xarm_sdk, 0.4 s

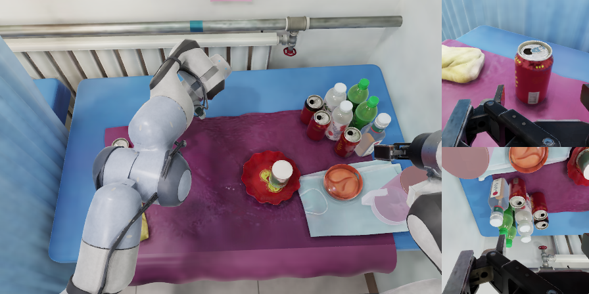R 350 -361 403, 49 0 -87, 0 100 0, 88. L 583 288 121, -46 79 -41, 86 50 0, 88. Camera 1 42 1142, 45 0 -89, -4 -100 -2
right.set_servo_cartesian([350.4, -361.3, 403.0, -179.9, 29.3, -179.9])
right.set_gripper_position(848)
left.set_servo_cartesian([583.5, 288.4, 120.6, 179.4, -66.0, 120.7])
left.set_gripper_position(850)

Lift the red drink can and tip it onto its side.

right.set_servo_cartesian([350.2, -361.3, 403.1, -179.9, 29.2, -179.8])
left.set_servo_cartesian([571.6, 305.0, 120.3, 180.3, -66.4, 119.6])
left.set_gripper_position(846)
